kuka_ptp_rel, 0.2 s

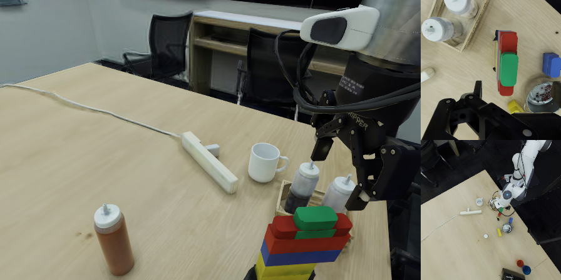R joints 16 -8 24 -137 4 131 -8, 364 311 260, 0 0 -100, -70 72 0, 88. Camera 356 611 485, 49 -67 -57, -78 -62 5

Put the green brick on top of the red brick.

PTP_REL {A1 0.05, A2 -0.67, A3 -0.17, A4 0.70, A5 0.27, A6 -1.35, A7 -0.23}
